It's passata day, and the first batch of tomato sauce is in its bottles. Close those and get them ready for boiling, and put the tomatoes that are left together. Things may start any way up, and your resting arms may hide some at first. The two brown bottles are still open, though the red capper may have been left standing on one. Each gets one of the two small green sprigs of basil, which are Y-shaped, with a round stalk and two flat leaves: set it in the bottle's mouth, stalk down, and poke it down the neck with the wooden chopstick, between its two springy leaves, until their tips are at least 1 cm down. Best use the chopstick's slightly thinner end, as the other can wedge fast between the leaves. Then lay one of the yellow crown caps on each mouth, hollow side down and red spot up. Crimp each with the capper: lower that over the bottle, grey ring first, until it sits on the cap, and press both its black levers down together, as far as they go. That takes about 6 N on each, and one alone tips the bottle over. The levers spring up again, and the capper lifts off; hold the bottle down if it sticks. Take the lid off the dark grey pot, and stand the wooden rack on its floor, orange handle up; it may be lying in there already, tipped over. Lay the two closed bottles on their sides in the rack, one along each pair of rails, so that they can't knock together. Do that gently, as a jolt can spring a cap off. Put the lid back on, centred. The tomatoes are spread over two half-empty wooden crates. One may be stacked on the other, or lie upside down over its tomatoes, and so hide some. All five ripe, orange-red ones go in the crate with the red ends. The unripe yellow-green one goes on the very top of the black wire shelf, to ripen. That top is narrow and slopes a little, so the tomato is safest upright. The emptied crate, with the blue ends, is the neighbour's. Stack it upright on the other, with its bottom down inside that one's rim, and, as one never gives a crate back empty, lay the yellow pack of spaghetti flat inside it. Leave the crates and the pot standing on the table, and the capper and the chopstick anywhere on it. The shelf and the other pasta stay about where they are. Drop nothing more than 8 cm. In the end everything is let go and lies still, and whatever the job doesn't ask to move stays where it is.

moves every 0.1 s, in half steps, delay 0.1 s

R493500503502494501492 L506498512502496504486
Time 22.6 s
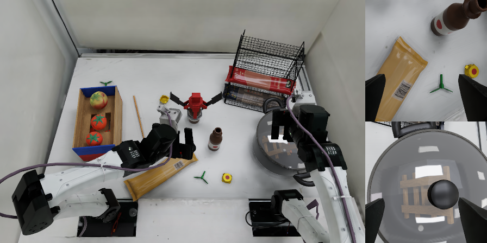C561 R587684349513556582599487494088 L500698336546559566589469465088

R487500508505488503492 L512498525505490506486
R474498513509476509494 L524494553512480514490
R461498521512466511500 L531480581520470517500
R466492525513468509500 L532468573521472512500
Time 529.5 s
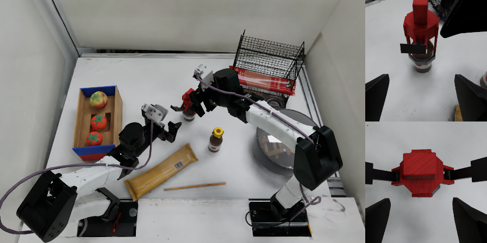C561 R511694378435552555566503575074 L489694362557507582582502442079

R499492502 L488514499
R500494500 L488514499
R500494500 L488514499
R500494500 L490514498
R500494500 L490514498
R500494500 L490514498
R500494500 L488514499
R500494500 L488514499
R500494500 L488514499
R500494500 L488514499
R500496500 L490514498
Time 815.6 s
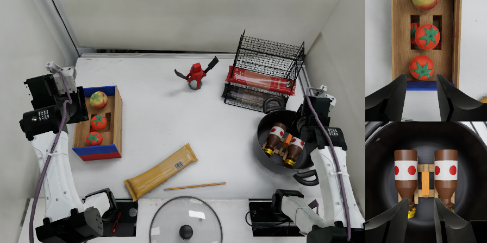C561 R598689351535568564586504449030 L418669351489570571599504512036

R495512479489500502500
R497510481490500503500
R498510482490500503500
R498510482490500503500
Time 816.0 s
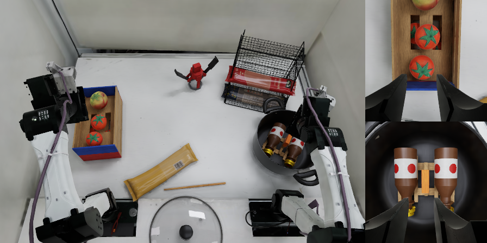C561 R598689350535569563586503449030 L418669351489570571599504512036

R498510482490500503500
R497510481490500503500
R497510481490500503500
R496510485492500501500
R496508488493500503500
R498508489494500501500
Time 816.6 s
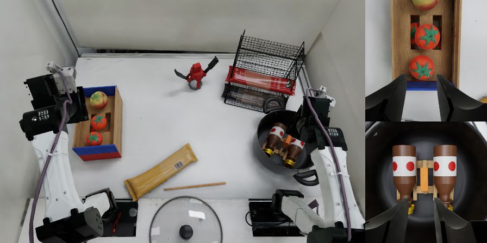C561 R598689350535570562586503449030 L418669351489570571599504512036

R499506487494500501500
R489506485494494501540
R478506482493486500540
R454504478492472501536
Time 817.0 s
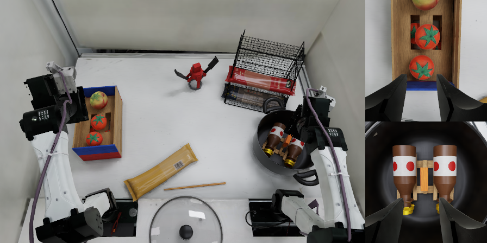C561 R598689349535570563586503449055 L418669351489570571599504512036

R433506473490458500510
R421508469488448499506
R418508464487444498500
R419510463488442496500
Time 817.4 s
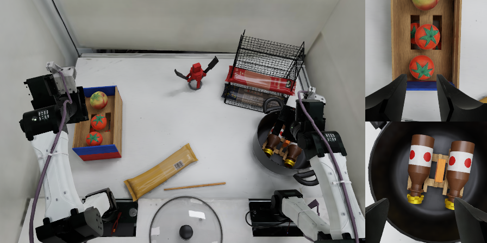C561 R588687347523569569594504465077 L418669351489570571599504512036

R419512463486442495500
R419512463486442495500
R420512464486442495500
R423510463486442495500
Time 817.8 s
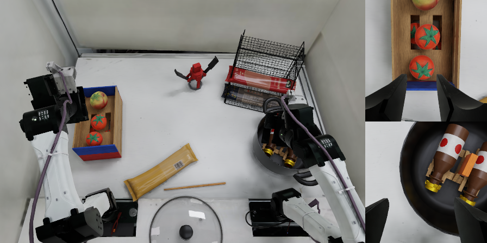C561 R575687343503570571600502493077 L418669351489570571599504512036

R422504465489442495500
R422504465489440495500
R422504465490440493500
R424506466490440493500
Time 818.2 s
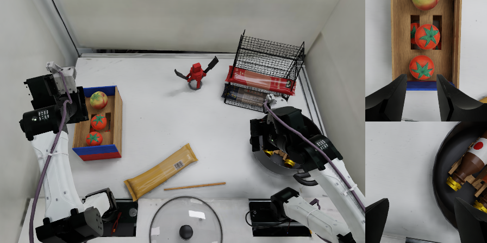C561 R562686338484571569598502521077 L418669351489570571599504512036

R422506465490440493500
R421508467490440493500
R420506468490440493500
R422506465493440493500
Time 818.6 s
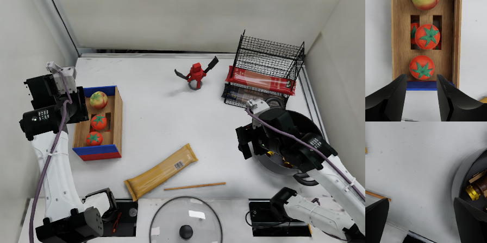C561 R551685333467572561588501547077 L418669351489570571599504512036

R423506463495440494500
R430512451496440495500
R434516441497440498500
R438518428498440499500
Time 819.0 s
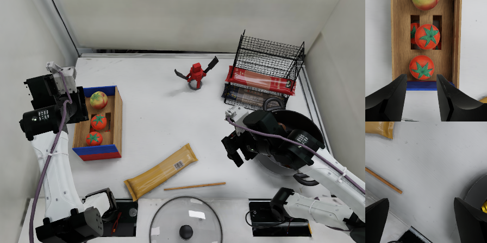C561 R541687327457576549574500567077 L418669351489570571599504512036

R443524421498440496500
R448532414496440495500
R453540414496440492500
R455544415496442492500
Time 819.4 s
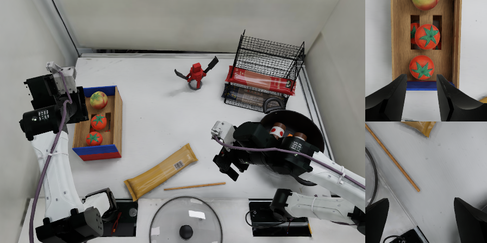C561 R532687314443575533549499587077 L418669351489570571599504512036

R455546415496442492500
R455548415497442490500
R455548415497442490500
R455548415497442490500
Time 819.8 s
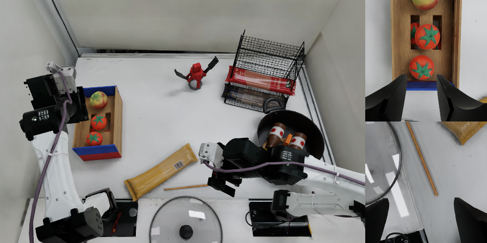C561 R525690301437576516523499597077 L418669351489570571599504512036

R455546415497442490500
R456546413497442490500
R456546413496440492500
R457542411497440493500
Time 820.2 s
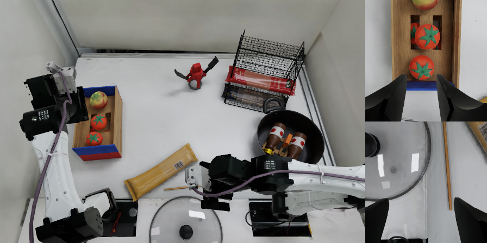C561 R518695289438579499497499600077 L418669351489570571599504512036

R456538413496440495500
R456534413498440496500
R456526420497444498500
R461514436496454502500
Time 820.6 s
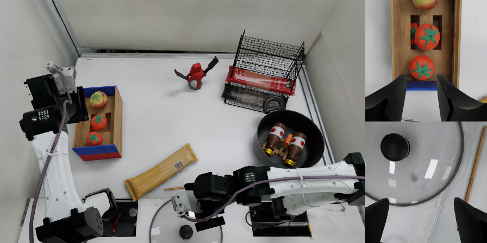C561 R513701277445582483470500596077 L418669351489570571599504512036

R468516451495466504500
R478522462496474502500
R482528466496478502500
R487532469496480499500
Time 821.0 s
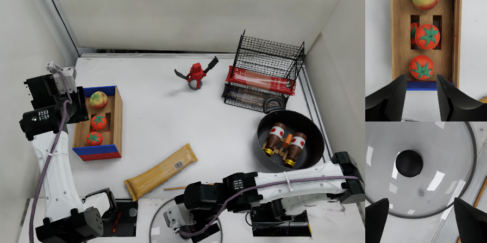C561 R509703271447581475458500591077 L418669351489570571599504512036

R492530473497482498500
R499534477496484495500
R504538481496488495500
R507538483496490495500
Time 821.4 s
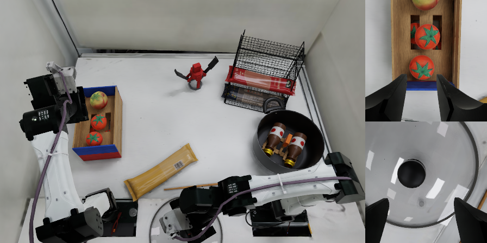C561 R506704269446580473454499589077 L418669351489570571599504512036

R509542484496490495500
R511542484496490492500
R513538485497490490500
R515532486497490490500
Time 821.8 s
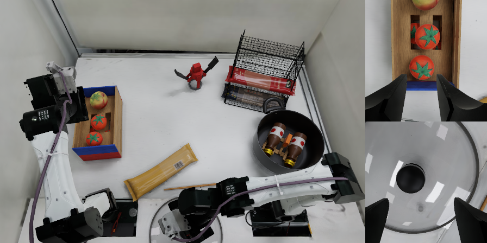C561 R505707269445579473454499589077 L418669351489570571599504512036

R518528485496490492500
R518528485496490492500
R519528487496492492500
R519528487497492490500
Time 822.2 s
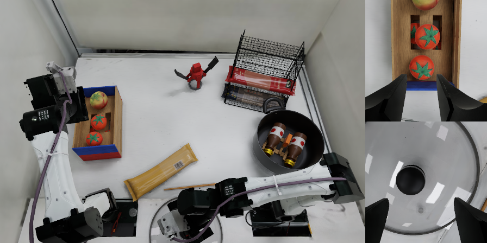C561 R504707269445579472454499589077 L418669351489570571599504512036

R521528488497492490500
R521528488497492490500
R520528489497492490500
R520528489497492490500
R520528489497492490500
R520528489497492490500
R520528489497492490500
R518524488499492492500
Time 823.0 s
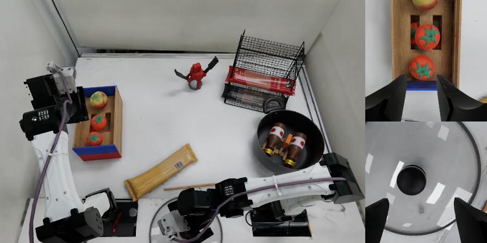C561 R505708268446579472453500588077 L418669351489570571599504512036

R513518492499494494500
R507508493
R505504496
R504502498
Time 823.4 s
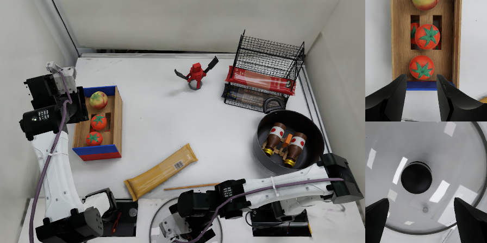C561 R507710267449581470451501587077 L418669351489570571599504512036

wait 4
R499514494
R495528489
R489540488
R485544490
R483538493
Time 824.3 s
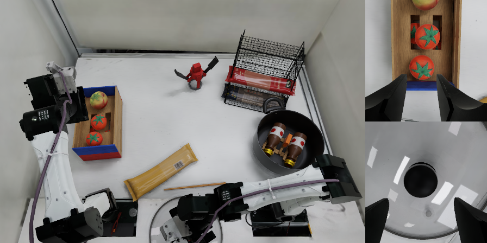C561 R507715266451581469449502586077 L418669351489570571599504512036

R481526496
R481518496499504504500
R482514497
R485516497
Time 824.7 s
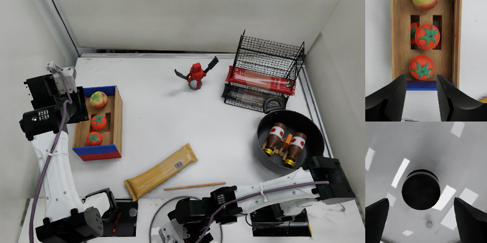C561 R506720265451581469449502586077 L418669351489570571599504512036

R490516498
R491516499
R490516500
R492512501
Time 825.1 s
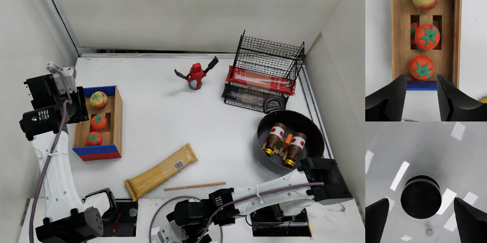C561 R505722264451581468448502585077 L418669351489570571599504512036

R493508503
R495502504
R496500502
R496500502
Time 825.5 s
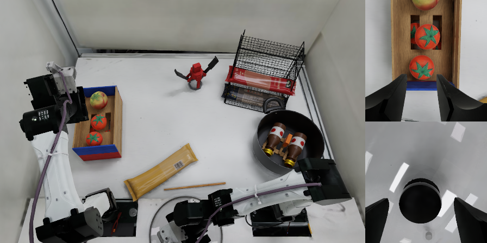C561 R504723264450581468448502585077 L418669351489570571599504512036

R496500502
R498500503
R498500503
R498500503
R498500503
R498500503
R498500503
R498502503
R498500503
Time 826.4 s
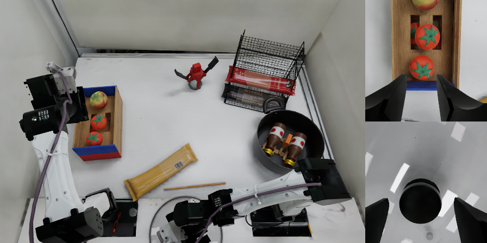C561 R504723264450581468449502586077 L418669351489570571599504512036

hold
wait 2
R497496498500500503500
R493492493
R495492494
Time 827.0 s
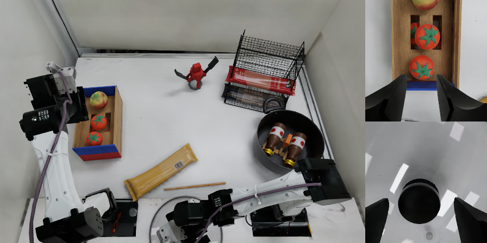C561 R504723264450581469450502587077 L418669351489570571599504512036

R493492495
R493492500
R493492500
R493492500
R493492500
R493492500
R493492500
R493492500
R493492500
R494492498
R493492500
R496494499
R496494499
R496494499
R496494499
R496494499
R496494499
R496494499
R497496500
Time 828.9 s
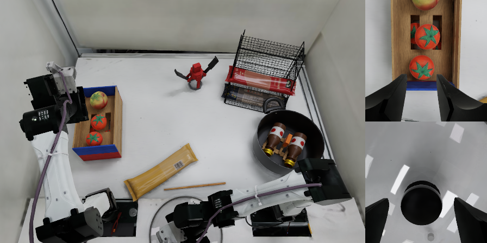C561 R503723263449580469450501587077 L418669351489570571599504512036

hold
hold
hold
R500500500500498500460
R500500500500498500460
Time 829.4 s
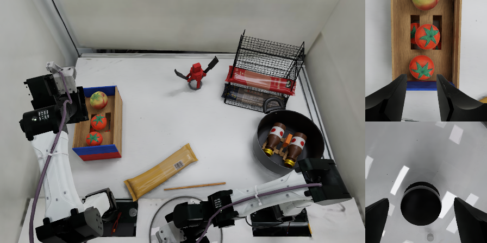C561 R503722263449580469450501587072 L418669351489570571599504512036

R500500500500498500460
R500500500500498500460
R500500500500498500460
R501500498500498500460
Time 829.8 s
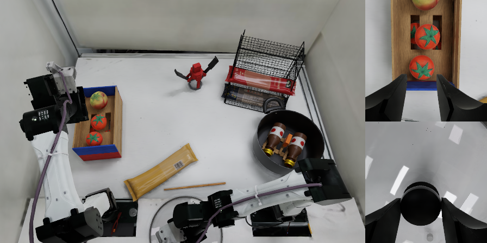C561 R503722263449580470450501587047 L418669351489570571599504512036

R501498498
hold
R500494500
R501492498
R501488498
R500484500
R500482500
R500480500
R498478499
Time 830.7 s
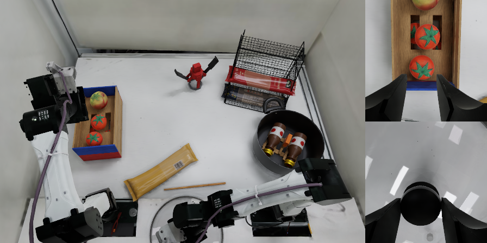C561 R504722263450581470450502587047 L418669351489570571599504512036

R497476498
R497472498
R494470498
R494466498
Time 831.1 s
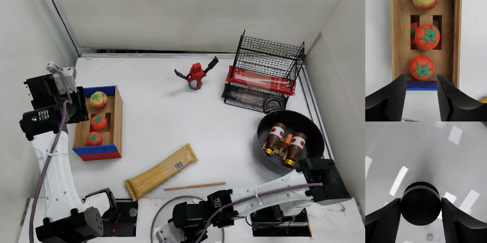C561 R504722263451582470450502587047 L418669351489570571599504512036

R492462497498498506490
R490450498497498508490
R490440498498498510490
R485428497498498510490
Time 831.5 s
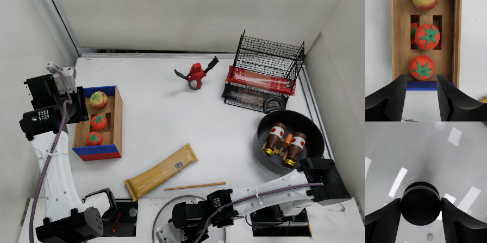C561 R505721264454583470450503587047 L418669351489570571599504512036

R483418496497500515490
R483418496497500515490
R483424496496498517490
R488440496497498515490
